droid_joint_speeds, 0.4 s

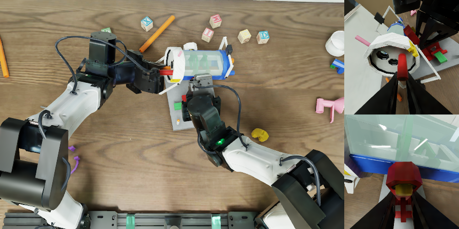R joints 37 93 34 26 25 15, 367 -59 100, 86 13 -49, 16 -99 2, 27. L joints -12 103 59 4 49 82, 405 39 149, 35 -83 -43, -73 5 -68, 17. Camera 40 33 856, 32 -3 -95, 0 -100 4

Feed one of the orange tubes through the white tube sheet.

[0.00, 0.00, 0.00, 0.00, 0.00, 0.00, 1.00, -0.03, -0.01, -0.01, 0.02, -0.01, -0.01, 0.73]
